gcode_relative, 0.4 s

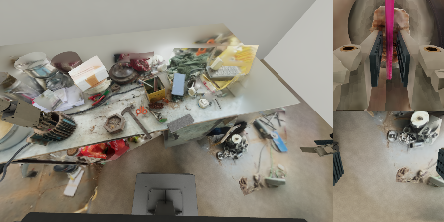R 399 -623 93, 16 7 -99, 36 -93 0, 76. L 480 574 45, 0 0 -100, 92 39 0, 13. Base. Head 0 62. Camera 303 2 572, 47 0 -88, 2 -100 1

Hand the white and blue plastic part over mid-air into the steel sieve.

T2 G91 G1 X-0.9 Y0.6 Z24.2 A0.1 B0.4 C0.1 S53.2
